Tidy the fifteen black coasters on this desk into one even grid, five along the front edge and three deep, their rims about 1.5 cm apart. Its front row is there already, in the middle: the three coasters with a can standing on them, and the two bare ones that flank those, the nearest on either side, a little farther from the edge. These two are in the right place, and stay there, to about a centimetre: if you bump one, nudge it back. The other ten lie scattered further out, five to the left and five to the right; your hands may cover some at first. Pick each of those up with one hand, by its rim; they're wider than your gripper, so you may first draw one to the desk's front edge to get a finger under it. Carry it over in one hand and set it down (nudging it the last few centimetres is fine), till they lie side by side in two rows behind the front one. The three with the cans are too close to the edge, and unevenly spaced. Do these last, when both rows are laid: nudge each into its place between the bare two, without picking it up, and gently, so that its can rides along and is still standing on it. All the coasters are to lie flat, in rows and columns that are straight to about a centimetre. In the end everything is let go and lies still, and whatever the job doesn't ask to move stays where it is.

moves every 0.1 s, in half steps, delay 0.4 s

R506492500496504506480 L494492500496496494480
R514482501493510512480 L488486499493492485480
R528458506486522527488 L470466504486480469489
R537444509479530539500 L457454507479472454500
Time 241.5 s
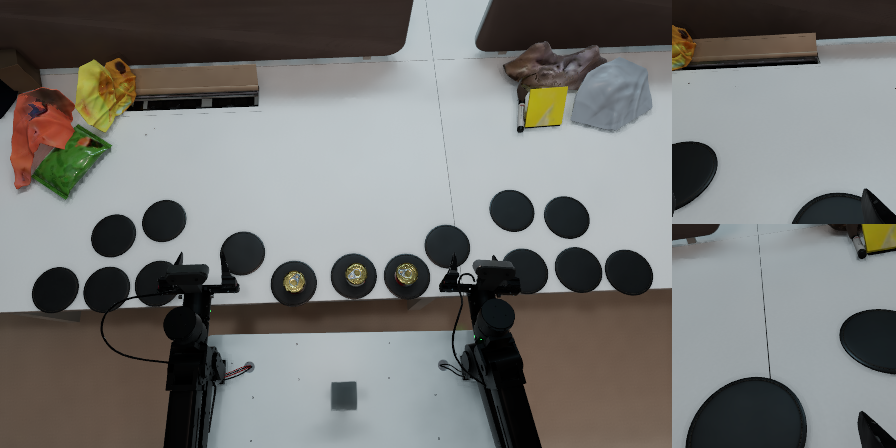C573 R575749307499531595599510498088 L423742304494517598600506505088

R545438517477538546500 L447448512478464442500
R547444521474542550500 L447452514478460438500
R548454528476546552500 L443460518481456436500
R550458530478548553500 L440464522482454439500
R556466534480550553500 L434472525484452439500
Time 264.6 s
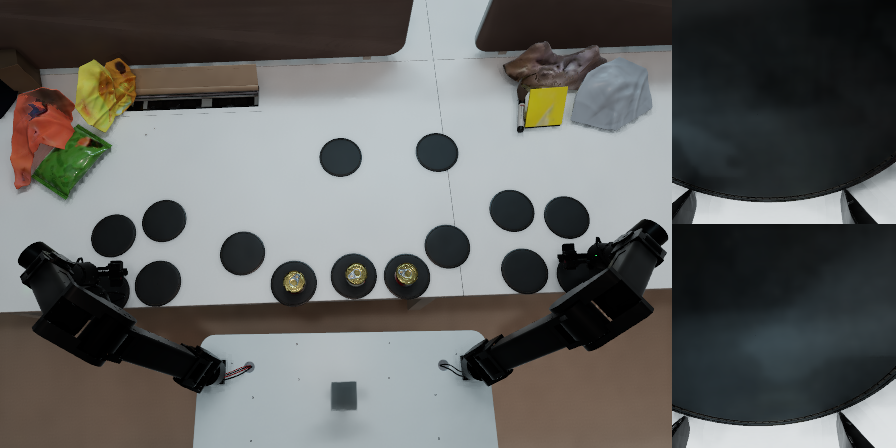C573 R646775314498597524400500493068 L355774297499597523400500495068

R501476486498494494500 L499474488500506506500
R505466486505488486500 L497466488503514512500
R508468475516468473500 L496470476512534525500
R508476467523450464500 L500478466517550535500
R511476461531432454508 L495478458527568548508
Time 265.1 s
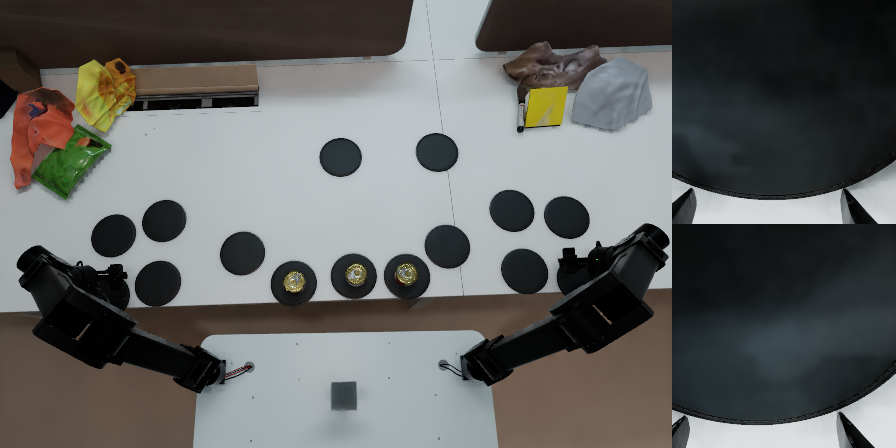C573 R645773311497598522400499492068 L356772295500598522400500496068

R513472461536422446508 L491472459532580558508
R515468459538416443509 L491470457532584562509
R513468461538414441505 L493470459532586562505
R509470459539412439506 L495470460532588562506
R505470458539410439500 L499472458531590564500
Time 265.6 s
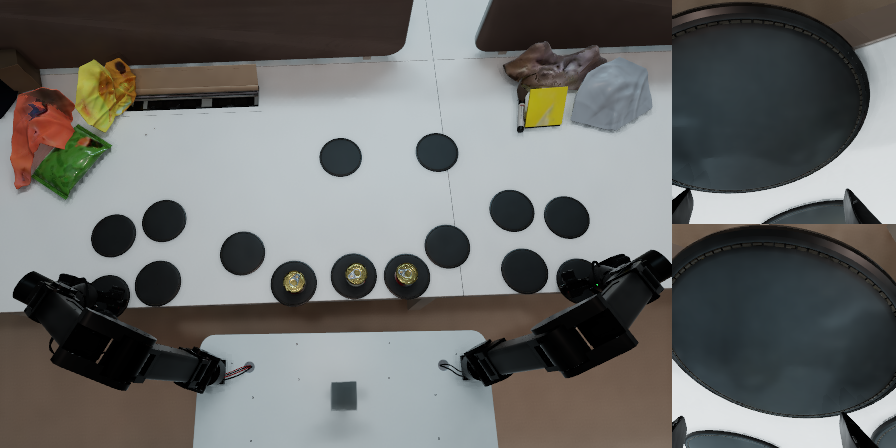C573 R645768301509591541413527460075 L357768285486591540409473531075

R503482460538414441506 L505478460532586562506
R497496462536418444500 L509480463530582558500
R496494474529438458500 L508488475525562546500
R495486486522456468500 L507500484518544533500
R496484498513476481500 L506500496511524519500
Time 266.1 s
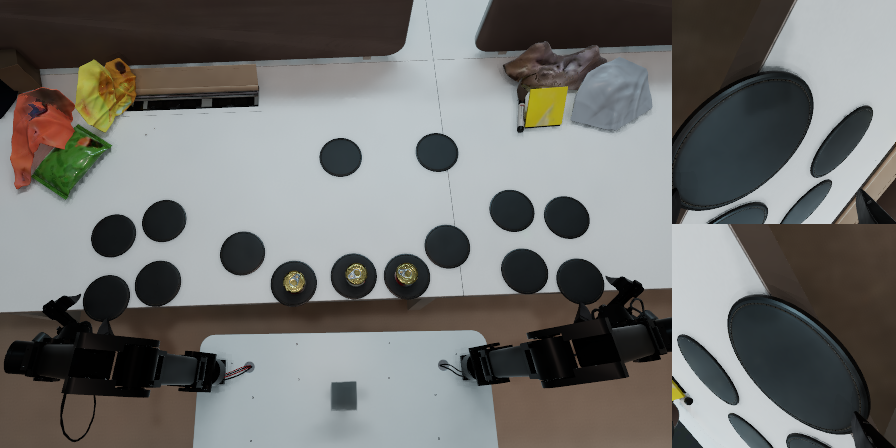C573 R648764289506569572468570436084 L356763273486569571461431561085

R498488502509490491500 L500496502505512510500
R502492504504496496500 L498492506504504506500
R504492504 L498494504
R504492504 L498494504
R502494504 L498494506
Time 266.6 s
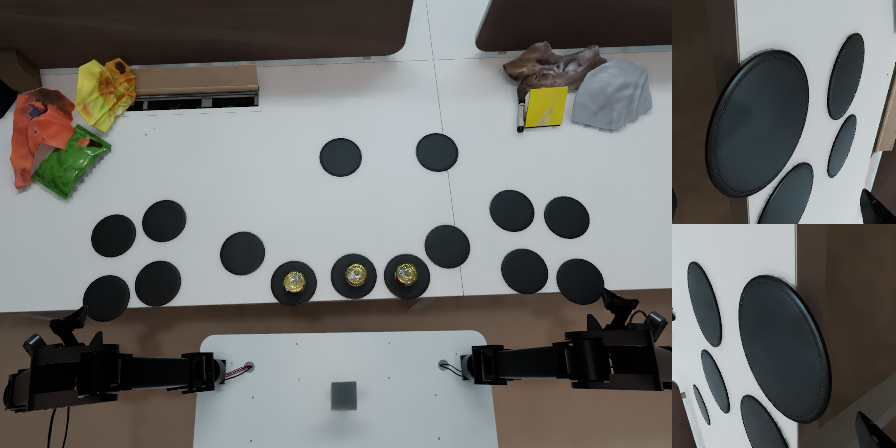C573 R647764285495559581502581441086 L357763268496559581496419559087

R502494504 L498494504
R502496504 L498496502
hold
hold
hold
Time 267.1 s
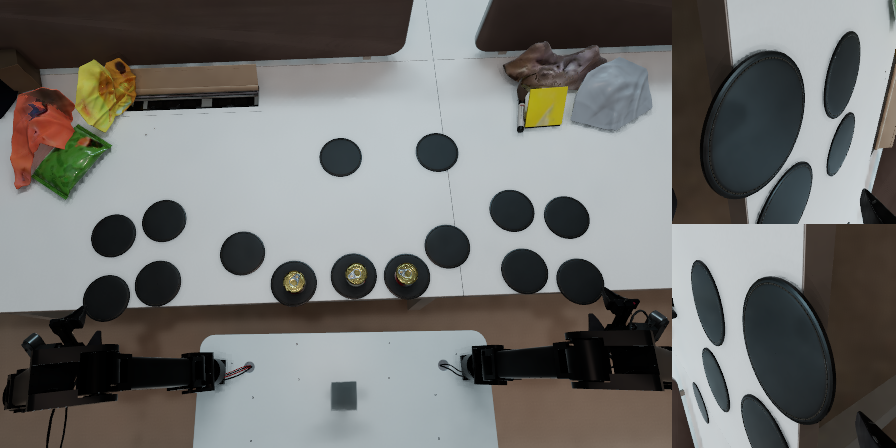C573 R648763285495558581503582442086 L357763268496558581497419558087

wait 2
R498526494500500500482 L502526496500500500482
R497552490500500500482 L503552490500500500482
R496562496500500500467 L502562496500500498467
R500556504500500498476 L500558504500500500476
R501536520500500498466 L499538520500500502466
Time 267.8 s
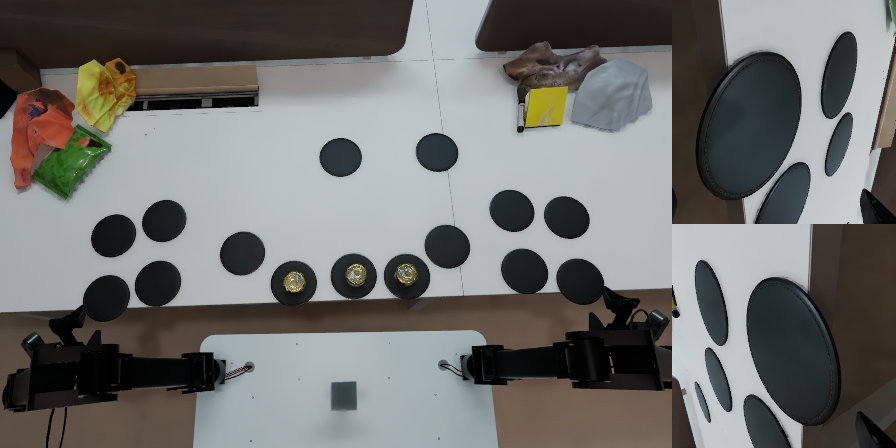C573 R647763285495557582503582443079 L357763269495558582498418558079

R500520532500500498477 L498522532500500500477
R502508526500502498471 L496508526500498498472
R503502514500502500482 L497504514500498498483
R504498502500502500483 L498502504500496498483
R502506496494502500486 L500506498498498498487
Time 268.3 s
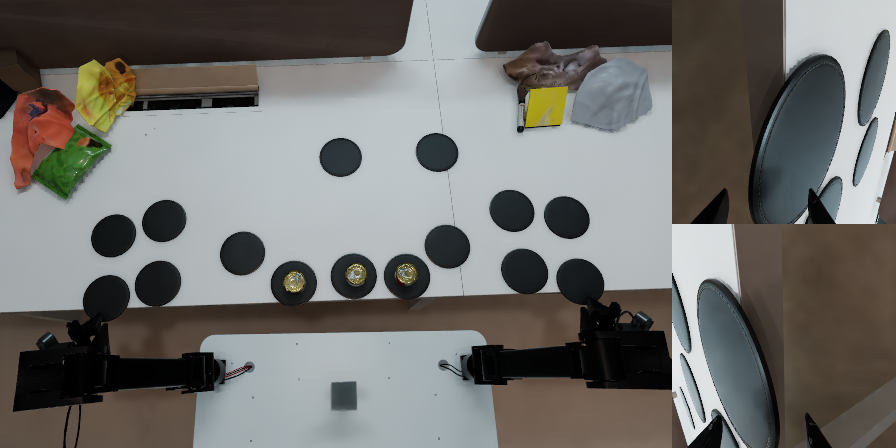C573 R646774288494557582503582443026 L357774271496558582499418558026

R500512494492502499488 L500510494494498498489
R501514492490500499488 L503514492492500497489
R501514492490500499489 L503514492492500497490
R501502492490500499490 L502502494492500497490
R500490496490500499490 L502488498492500497490
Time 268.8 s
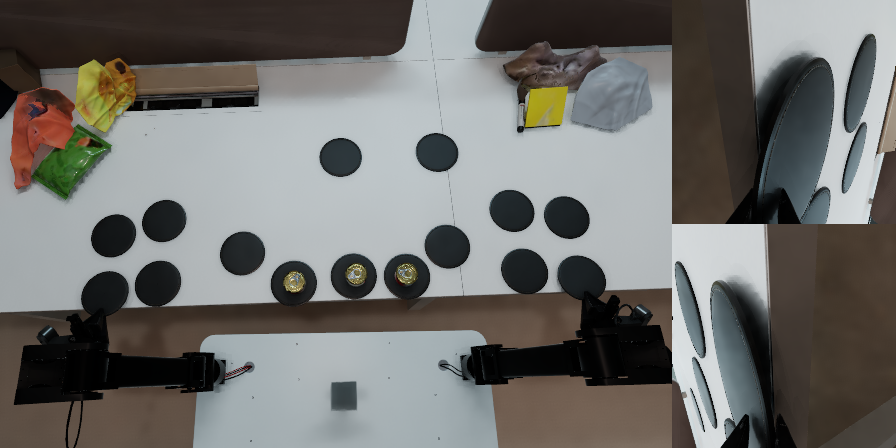C573 R647773290495553584502585447012 L357773274495554584498416554011

R498462504492500499490 L502458506494500498490
R497438512 L501436514
R492418527498502502490 L506416529
R485412537498502504493 L509410539498498496493
R478422549500502506500 L514420549
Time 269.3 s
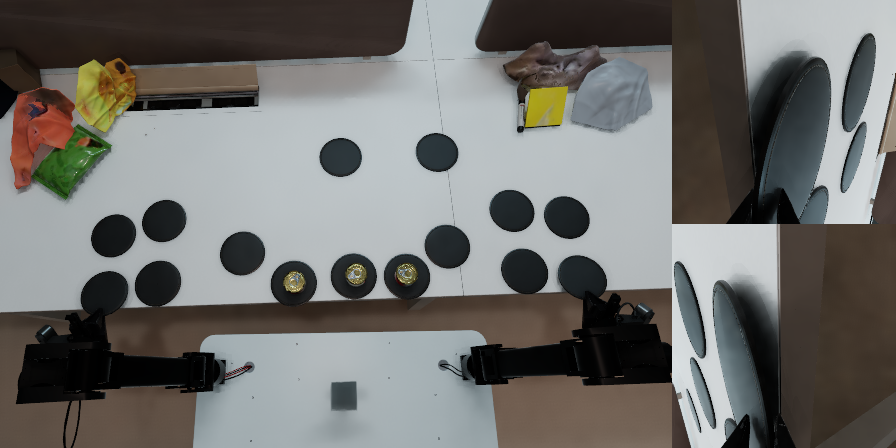C573 R647770291495556582504583444010 L357770274496557582498418557010

R474428558506502506500 L518430557504498496500
R481454539508502507500 L513456539506498496500
R495472518508502503497 L503476518506498498500
R500486506508500503497 L498490506
R500486506508498501497 L498490504
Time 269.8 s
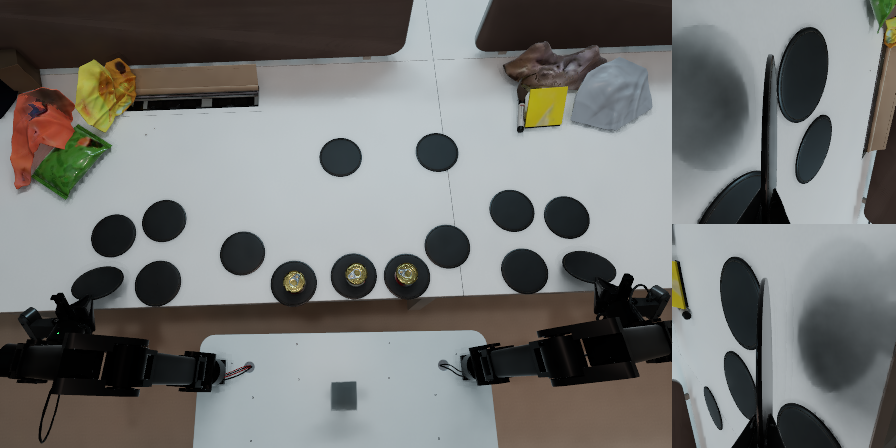C573 R644753299496560580504580440004 L359752284496559580498420559004

R500486506508498501497 L498490504
R500486506508498501497 L500490506
R498488506508498501497 L500490506
R498492506506498500497 L500490506
R498494504 L500492504
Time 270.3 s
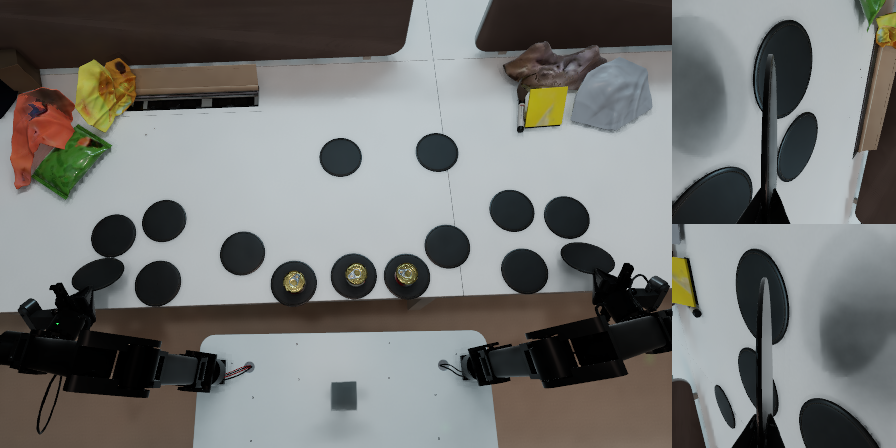C573 R643751301496560580503580440004 L359751285496559580497420559004

L500496502
hold
hold
hold
R489498517 L509498519
